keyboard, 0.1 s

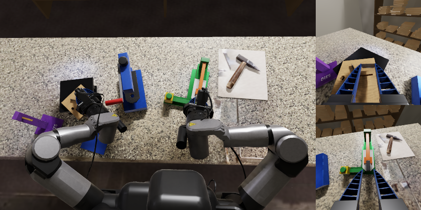R 144 900 282, 15 69 71, 98 1 -21, 31. L -409 939 340, -63 37 69, 74 0 67, 39. Camera 1083, -4 96 28, 100 4 0

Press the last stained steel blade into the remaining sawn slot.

L> d1 r1 s5 q2 x4
